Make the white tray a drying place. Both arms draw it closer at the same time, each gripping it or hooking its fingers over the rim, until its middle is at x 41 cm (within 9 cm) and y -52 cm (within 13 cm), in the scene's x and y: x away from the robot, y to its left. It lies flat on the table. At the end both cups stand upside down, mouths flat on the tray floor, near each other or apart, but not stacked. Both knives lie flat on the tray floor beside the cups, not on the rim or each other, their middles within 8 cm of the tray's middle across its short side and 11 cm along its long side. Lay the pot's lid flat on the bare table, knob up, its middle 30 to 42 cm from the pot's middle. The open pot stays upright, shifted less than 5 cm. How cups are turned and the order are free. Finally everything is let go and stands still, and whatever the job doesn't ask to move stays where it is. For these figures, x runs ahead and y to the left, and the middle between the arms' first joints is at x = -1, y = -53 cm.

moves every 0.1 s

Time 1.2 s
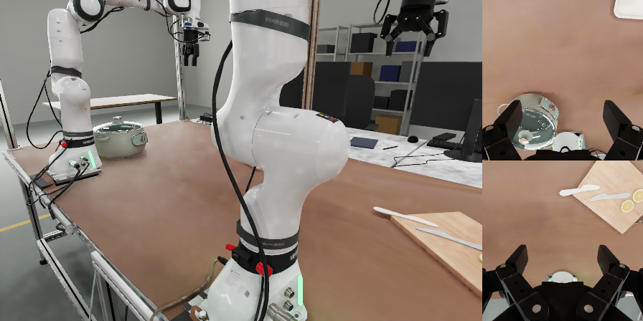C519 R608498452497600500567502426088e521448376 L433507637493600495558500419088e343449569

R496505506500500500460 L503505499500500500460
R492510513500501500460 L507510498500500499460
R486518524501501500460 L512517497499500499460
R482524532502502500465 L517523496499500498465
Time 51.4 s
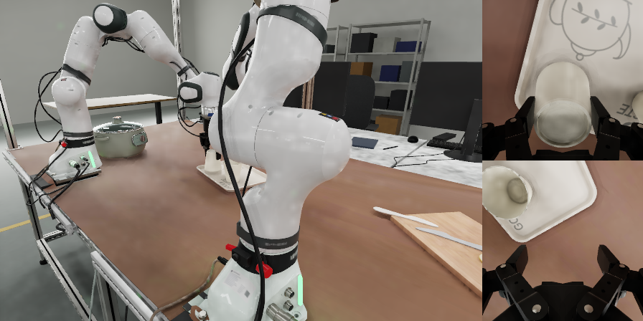C519 R514579509500600499600500503088e523456404 L468601551500600500578500438061e374463564

L505506499
L502502500
L499498501
L498496501
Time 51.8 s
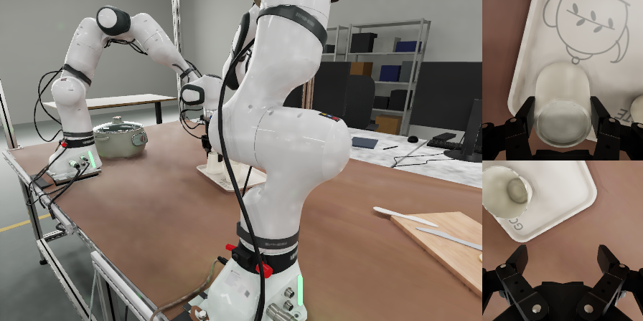C519 R514579509500600499600500503088e523456404 L470603550500600499578500438061e376465565

L497497501
L497497501
L497497501
L497497501
L497497501
L497497501
L497497501
L497497501500500499515
L497497501500500499515
L496498501500500500515
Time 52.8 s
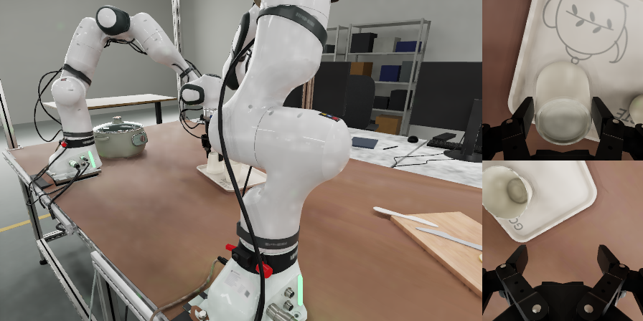C519 R514579509500600499600500503088e523456404 L470602550500600500578500438071e375465565

L496499501500500500510
L497500500
hold
hold
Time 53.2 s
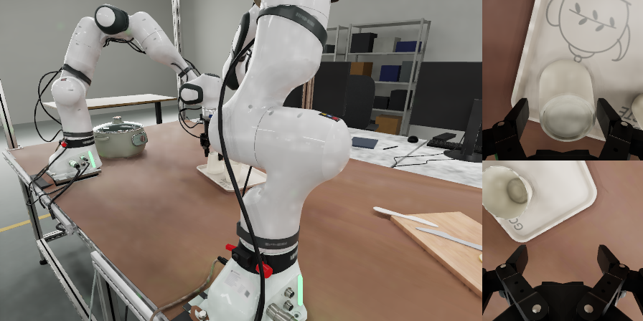C519 R514579509500600499600500503088e523456404 L469602551500600500578500438076e374464564

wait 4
L501487500
L501474500
L499460503498500499512
L495451505497500498512
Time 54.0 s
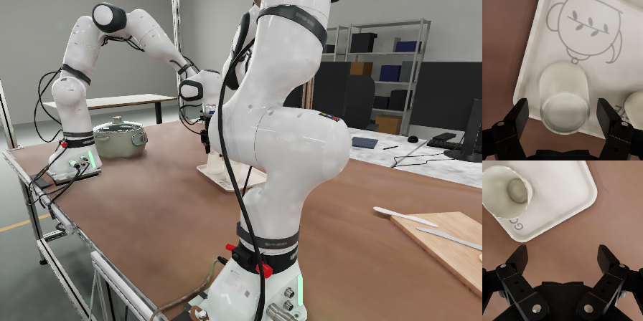C519 R514579509500600499600500503088e523456404 L470596552502600500579498439082e371462564

L492454506496500498511
R490502506 L486456513493500494500
R481503512 L481460517489499491500
R480503513 L483470516490500491500
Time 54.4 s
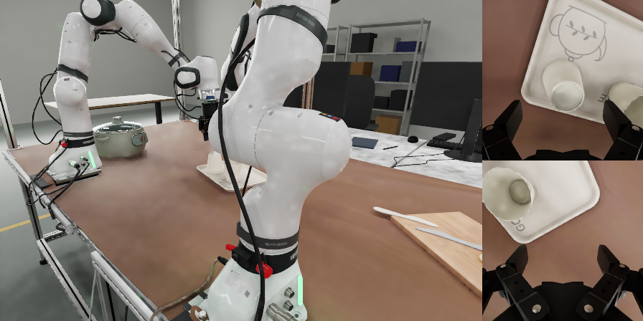C519 R511580510500600499600500503088e523457406 L469583555509599492580488441088e362456563

R471504519 L482472519490499490500
R466504524 L484472517490499489500
R463505527 L487471514490499488500
R461509528 L488469516490499487500
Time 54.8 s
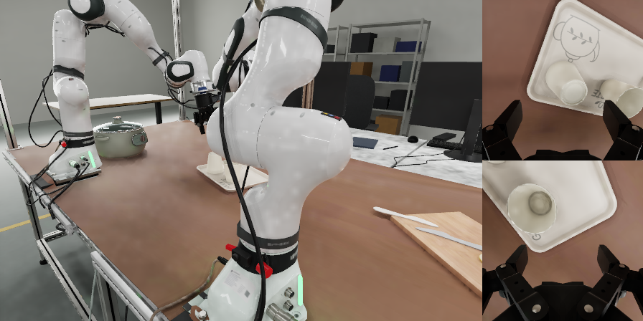C519 R501582515500600501600500504088e523460411 L465575562521596482579473446088e351451561

R462512528 L489467516490499486500
R467514526 L490468514491499487500
R477521521 L491464516490499485500
R487527515 L491459517488499484500
